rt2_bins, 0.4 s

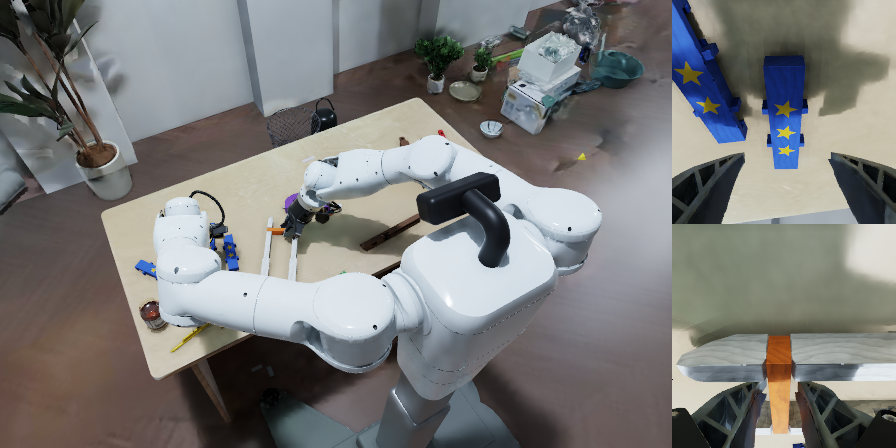R 540 138 19, 22 44 -87, -89 45 1, 21. L 588 350 56, 48 -15 -87, 31 95 1, 59. Camera -277 364 1099, 56 -27 -78, -43 -90 0

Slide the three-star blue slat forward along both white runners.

0 128 128 128 128 128 128 189 131 127 112 127 129 128 97
